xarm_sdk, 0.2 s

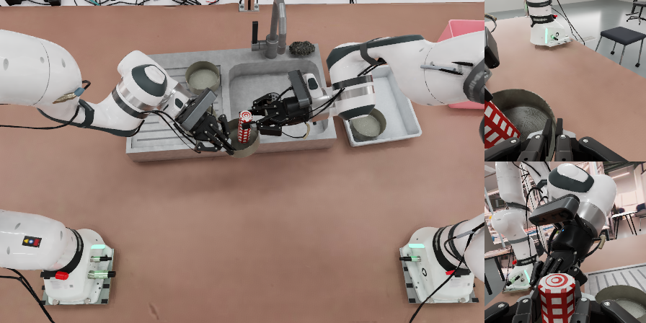R 333 31 240, -19 98 -5, 96 17 -21, 38. L 266 72 189, -48 -71 -52, -83 56 0, 9. Camera -99 33 1037, 36 1 -93, 0 -100 -1
right.set_servo_cartesian([333.4, 31.4, 240.3, -103.0, -77.6, 23.6])
right.set_gripper_position(368)
left.set_servo_cartesian([265.8, 72.3, 189.3, 179.4, -59.0, -123.3])
left.set_gripper_position(89)

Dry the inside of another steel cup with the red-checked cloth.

right.set_servo_cartesian([333.8, 14.0, 237.8, -101.7, -76.4, 21.9])
right.set_gripper_position(3)
left.set_servo_cartesian([265.7, 72.3, 189.2, 179.4, -59.0, -123.3])
left.set_gripper_position(0)
